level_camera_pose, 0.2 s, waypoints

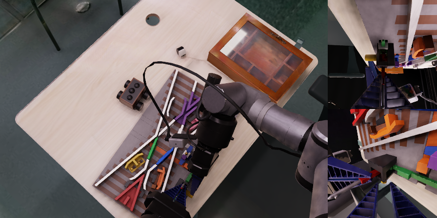R 82 970 112, -32 67 -67, 40 73 55, 26. L 48 949 113, 42 65 64, -84 1 54, 6. Camera 1024, 0 94 34, 100 0 0
R520743278468567433540573555026 L512737278542565564416501554006

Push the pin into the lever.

R521740282467566433540574554027 L512737278542565563417501555004
